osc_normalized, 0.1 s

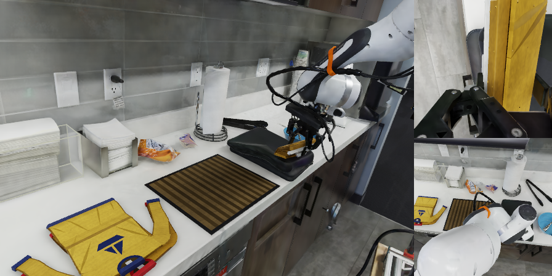R 447 -343 111, 18 0 -98, 96 -21 17, 58. Camera 181 638 538, 52 -75 -41, -79 -60 11

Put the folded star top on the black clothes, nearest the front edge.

[0.005, -0.003, -0.047, 0.000, 0.000, 0.000, 0.58]
